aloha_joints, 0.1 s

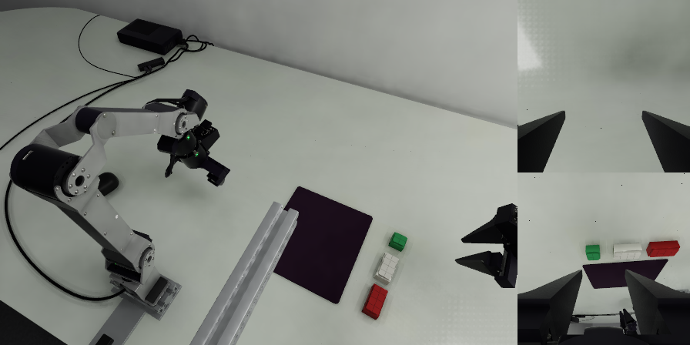R joints -15 108 76 -65 -34 -99, 327 -276 123, 3 56 -83, -99 12 4, 52. L joints 7 86 46 -34 7 18, 293 307 74, 29 -10 -95, 21 98 -3, 88. Camera -106 -38 718, 56 28 -78, 45 -89 0
[0.128, 1.496, 0.805, -0.600, 0.127, 0.314, 1.00, -0.269, 1.881, 1.322, -1.142, -0.593, -1.735, 0.60]

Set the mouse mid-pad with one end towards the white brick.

[0.442, 1.508, 0.851, -0.675, 0.185, 0.600, 1.00, -0.262, 1.879, 1.348, -1.124, -0.606, -1.728, 0.61]
